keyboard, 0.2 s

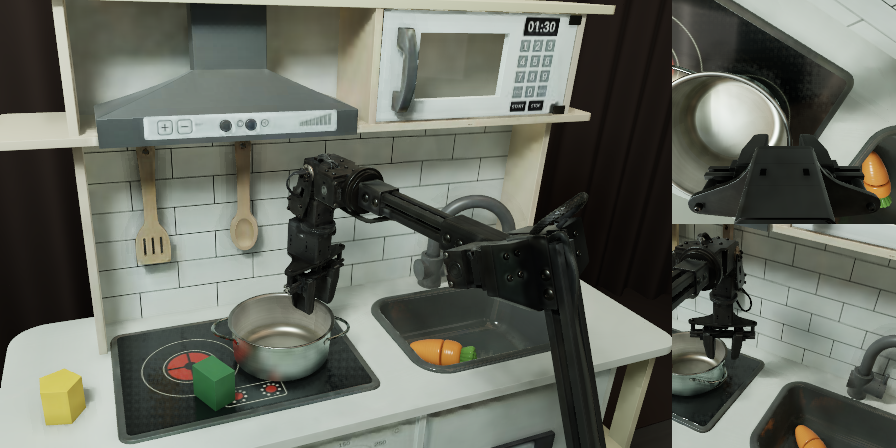R -11 354 628, -3 100 5, 62 -2 78, 25. Camera 416, 2 38 92, 100 -4 0

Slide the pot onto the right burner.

> d10 r16 s21 k1 l1 z25
